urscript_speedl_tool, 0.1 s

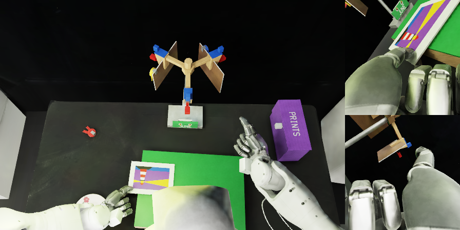R 236 1028 480, -66 -27 70, -13 -88 -47, 93, tips -62 -45 199, -60 -153 199, -22 -77 99, -1 -79 92, 17 -86 81. L -160 1178 281, 75 10 66, 2 99 -17, 3, tips -38 92 189, -39 102 189, -20 76 100, 0 77 94, 19 84 83. Camera 1232, 0 90 45, 100 1 0

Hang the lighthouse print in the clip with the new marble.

speedl(in_tool([0.000, 0.000, 0.000, 0.00, 0.00, 0.00]), a=5) # right
rq_move(1) # right
set_thumb([0.000, 0.000, 0.000]) # right
set_index([0.000, 0.000, 0.000]) # right
set_middle([0.000, 0.000, 0.000]) # right
set_ring([0.000, 0.000, 0.000]) # right
set_little([0.000, 0.000, 0.000]) # right
speedl(in_tool([0.006, -0.044, -0.017, 0.11, 0.01, 0.01]), a=5) # left
rq_move(255) # left
set_thumb([0.000, 0.000, 0.000]) # left
set_index([0.000, 0.000, 0.000]) # left
set_middle([0.000, 0.000, 0.000]) # left
set_ring([0.000, 0.000, 0.000]) # left
set_little([0.000, 0.000, 0.000]) # left
